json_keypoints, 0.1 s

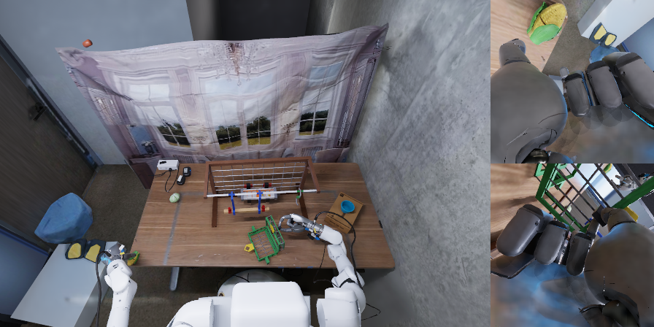R 446 -120 145, -36 88 -31, -92 -38 -2, 8, tips -44 -157 227, -45 -173 228, -17 -147 130, 6 -146 128, 25 -145 122. L 330 687 103, 1 0 -100, 38 93 0, 65, tips -88 129 220, -88 206 219, -37 148 124, -17 150 124, 3 154 118. Camera -89 39 1346, 63 2 -77, 0 -100 -3
{"right": {"points": [488.6, -225.7, 181.6, 458.8, -114.5, 144.9, 432.6, -125.4, 144.3], "thumb": [-44.2, -157.5, 226.9], "index": [-44.8, -173.2, 228.5], "middle": [-17.1, -147.4, 129.8], "ring": [6.1, -146.4, 127.9], "little": [24.9, -144.7, 121.9]}, "left": {"points": [329.3, 686.7, 222.6, 345.9, 726.1, 102.7, 313.9, 647.5, 102.5], "thumb": [-87.5, 129.2, 219.5], "index": [-88.1, 206.2, 219.4], "middle": [-36.6, 148.3, 124.4], "ring": [-17.0, 150.3, 123.7], "little": [2.9, 154.2, 117.8]}}

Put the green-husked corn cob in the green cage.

{"right": {"points": [488.4, -225.7, 182.0, 454.8, -116.2, 145.0, 436.3, -123.8, 144.6], "thumb": [-44.3, -157.4, 226.9], "index": [-44.8, -173.1, 228.5], "ring": [6.1, -146.4, 128.0]}, "left": {"points": [330.1, 689.3, 193.0, 346.8, 732.1, 72.8, 313.0, 645.2, 73.3], "thumb": [-88.7, 126.4, 219.2], "index": [-89.6, 210.0, 218.8], "ring": [-17.1, 150.4, 123.5]}}
